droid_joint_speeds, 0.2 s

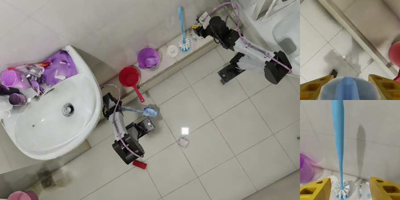R joints 14 52 28 -6 0 0, 304 -274 423, 84 21 -49, 25 -97 0, 44. L joints 1 64 25 -34 -14 -44, 199 393 281, 28 24 -93, 73 -69 4, 38. Camera -105 62 1665, 16 8 -98, -53 -83 -16

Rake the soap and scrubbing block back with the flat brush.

[0.00, 0.00, 0.00, 0.00, 0.00, 0.00, 0.53, -0.57, 0.24, 0.25, -0.09, 0.05, -0.11, 1.00]
